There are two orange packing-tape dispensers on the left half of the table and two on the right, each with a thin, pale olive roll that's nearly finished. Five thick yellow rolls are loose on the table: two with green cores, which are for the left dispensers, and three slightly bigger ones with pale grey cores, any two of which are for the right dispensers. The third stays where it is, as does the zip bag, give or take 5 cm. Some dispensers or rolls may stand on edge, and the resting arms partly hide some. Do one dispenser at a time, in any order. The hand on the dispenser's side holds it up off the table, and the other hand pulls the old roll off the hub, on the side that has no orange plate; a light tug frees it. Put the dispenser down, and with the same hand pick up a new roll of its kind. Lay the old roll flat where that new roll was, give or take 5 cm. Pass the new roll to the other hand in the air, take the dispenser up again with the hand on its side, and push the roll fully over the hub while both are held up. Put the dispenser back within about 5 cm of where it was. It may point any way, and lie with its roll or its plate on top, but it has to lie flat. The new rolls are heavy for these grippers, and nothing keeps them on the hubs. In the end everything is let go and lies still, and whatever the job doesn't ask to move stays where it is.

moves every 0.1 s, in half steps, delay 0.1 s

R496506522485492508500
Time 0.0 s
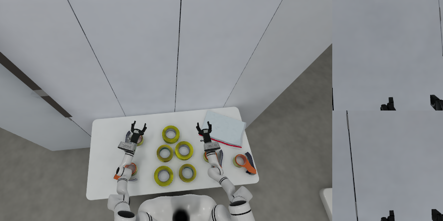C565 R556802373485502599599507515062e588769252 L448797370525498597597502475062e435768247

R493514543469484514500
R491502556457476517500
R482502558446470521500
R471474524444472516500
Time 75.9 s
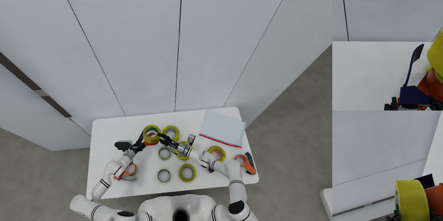C565 R479795345412504548491597476047e581754281 L446811336519577560598479496051e399742242

R498524495503498493490
R494512493507498490490e504508491
R490504493509496486490e514502493
R494494499508498488490
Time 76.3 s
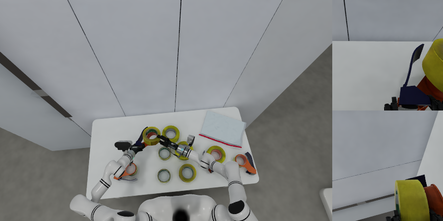C565 R478799344412508546498598479047e580756280 L446812335519578560598480496051e399742242

R496492498509498486490
R495496496509496486490
R495496496509496486490
R496498498510496485490
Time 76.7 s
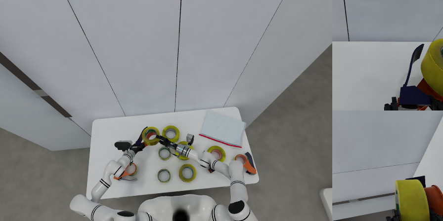C565 R477798343412514546508599486047e584754280 L446811336519577560598480496051e399742242

R496496498509496486490
R496500498510496487490
R497502496510496487490
R502516496506498492490
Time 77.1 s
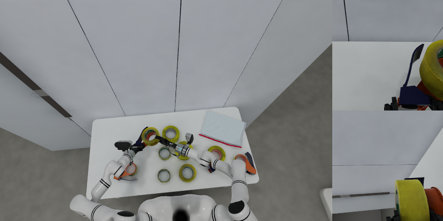C565 R476799343413520545519598493047e586753281 L446811336519577560598479496051e399742242

R508526497
R510536498
R510534498
R505528498
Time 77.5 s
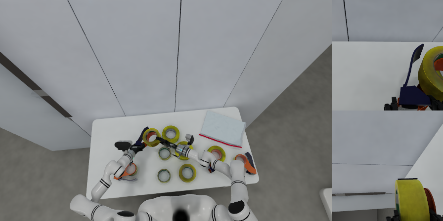C565 R478804343413521545521598495047e584754280 L446811336519577560598479496051e399742242

R504524497
R503514499
R501504498
hold
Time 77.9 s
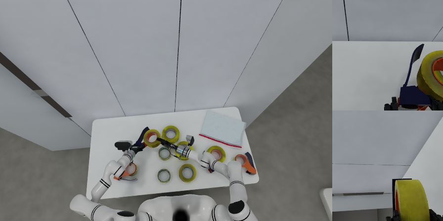C565 R479807342413521545520598495047e582755280 L446812335519578560598479496051e399742242

hold
R502504501
R504504502
hold
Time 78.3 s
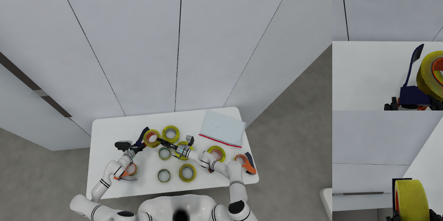C565 R478807342413521545520598495047e582755280 L446812335519578560598479496051e399742242

hold
hold
R500502500499500497516
R500502500499500497516
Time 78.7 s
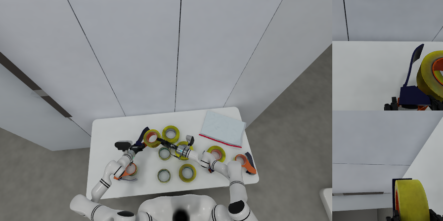C565 R478807342413521544521598495047e582755280 L446812335519578560598479496051e399742242

R502502501500500500514
hold
hold
R497500496
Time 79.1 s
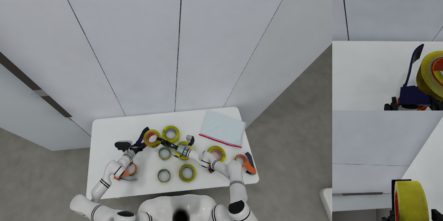C565 R479808343413521545521598495061e583755280 L446812335519578560598479496051e399742242

hold
R528492487
R558486472
R591496470487514500469
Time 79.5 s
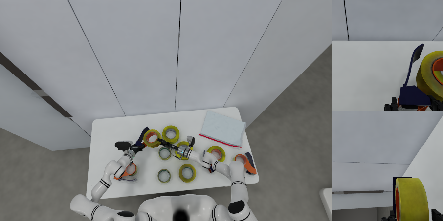C565 R482806340413521544521598495061e587754278 L446812335519578560598479496051e399742242

R604504467472524502469
R620510471458536504480 L483532499490488506490
R629512475449544505500 L467562495481474513490
R632508474445546505500 L445582490480454519490
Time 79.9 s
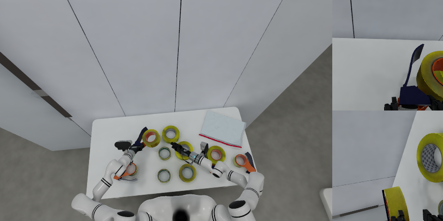C565 R505808334423532555516594468031e605754262 L443816335512581558598483504051e402745244

R630504477446546506500 L432584490486442524490
R633502481448548506500 L434560489500444522490
R634504479446550506500e517488422 L444532491514448522490e580570489
R634506479448550502500e521476455 L463530494515466516490e566556482
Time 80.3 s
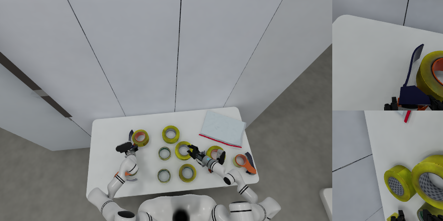C565 R532811329442554561494572431031e613756237 L427828335475581553590498544051e414756248

R634508479453546496500 L484546488507480508490
R633512477453550497500 L494550490503492504490
R632514478453552496500 L497548492
R630518477452552493500 L498528495
